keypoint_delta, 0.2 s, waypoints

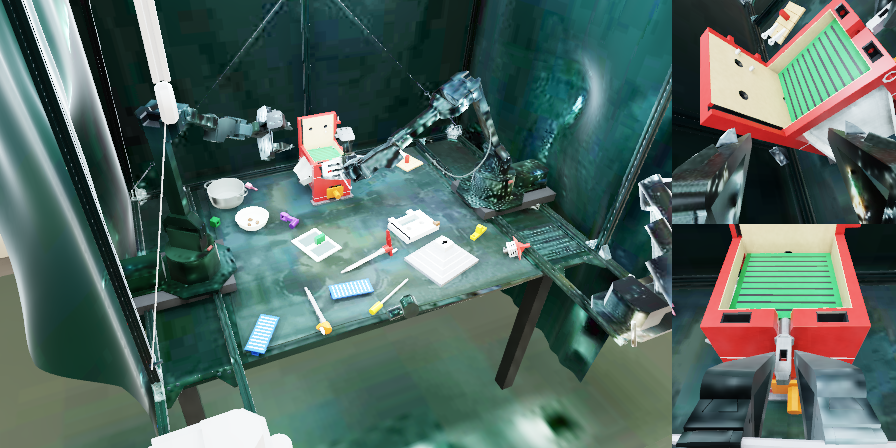R 2 800 1285, -37 48 79, 92 5 40, 11. L -143 727 1342, 76 43 49, 11 66 -75, 55. Camera 936, 0 62 78, 100 0 0

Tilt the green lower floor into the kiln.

R499516497510494510490492501 L500500500
